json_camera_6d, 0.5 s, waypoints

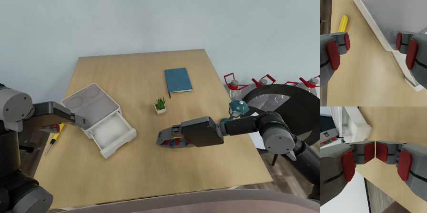R -9 155 673, -81 27 53, 58 56 59, 6. L -400 91 689, -6 30 95, 98 -14 11, 106. Base. Head -7 52. Camera 697, 0 -62 -79
{"right": {"position": [-0.009, 0.155, 0.673], "rotation": [0.137, -0.780, 0.610, 0.575, 0.564, 0.592], "gripper": 0.006}, "left": {"position": [-0.400, 0.091, 0.689], "rotation": [-0.168, -0.944, 0.283, 0.984, -0.142, 0.110], "gripper": 0.106}, "base": [0.000, 0.000, 0.000], "head": [-0.121, 0.899]}

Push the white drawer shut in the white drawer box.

{"right": {"position": [-0.084, 0.191, 0.663], "rotation": [0.140, -0.776, 0.614, 0.573, 0.570, 0.589], "gripper": 0.005}, "left": {"position": [-0.380, 0.047, 0.698], "rotation": [0.064, -0.973, 0.224, 0.996, 0.049, -0.073], "gripper": 0.106}, "base": [0.000, 0.000, 0.000], "head": [-0.120, 0.898]}
